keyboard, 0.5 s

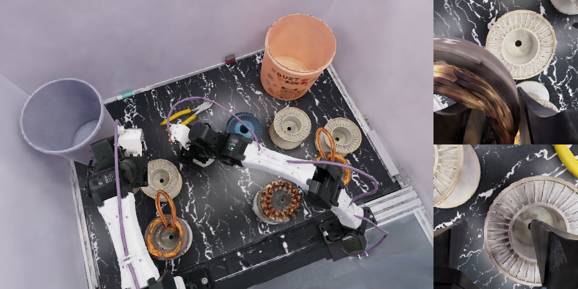R -87 934 270, -68 71 17, 26 2 97, 75. L -228 821 171, 2 91 42, 100 -2 -2, 34. Camera 1045, 0 95 31, 100 0 0

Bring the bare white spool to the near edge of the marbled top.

R> d1 f20 l2 L> x34
